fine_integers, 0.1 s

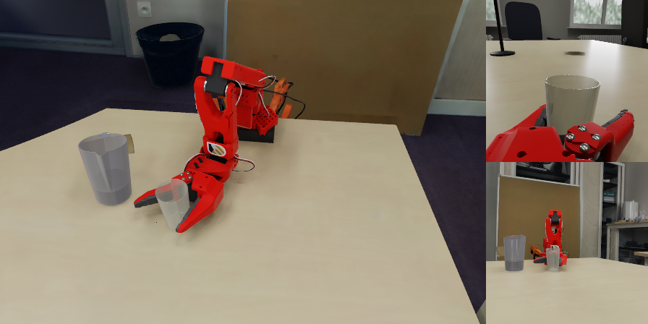R 272 -94 30, 96 -29 -5, -29 -96 2, 69. Camera 686 35 483, -78 -5 -63, -9 100 3
27244,-9392,3022,21180,-2907,20008,6917

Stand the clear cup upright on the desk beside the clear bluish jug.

27193,-9789,3266,21149,-2970,20008,8026
